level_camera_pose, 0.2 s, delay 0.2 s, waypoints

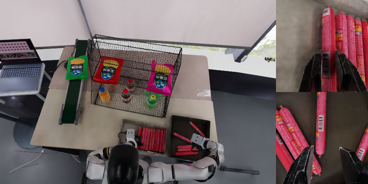R 353 1044 185, -31 88 35, 44 -19 88, 34. L 17 1096 218, 42 70 58, 90 -42 -14, 15. Camera 1113, 1 90 44, 100 -1 0
R588761296469588535544481588034 L504774304542570558590458486015

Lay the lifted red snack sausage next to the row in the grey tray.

R588771298467593516543500590030 L504773304542570558590458486020
